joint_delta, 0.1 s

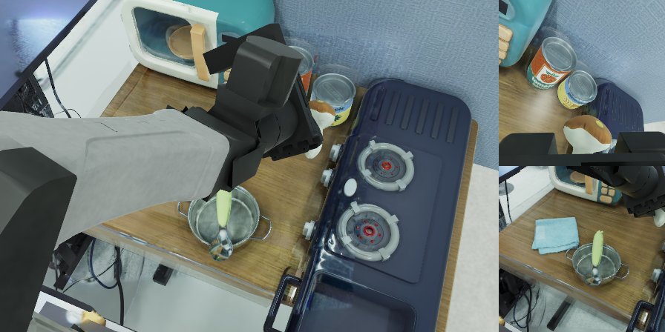R joints -12 88 42 10 -1 -42, 391 -107 101, 80 -15 -58, 25 -80 54, 17. Camera 23 -163 603, 49 20 -85, 37 -93 0

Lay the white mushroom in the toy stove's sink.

R491425446502539575498
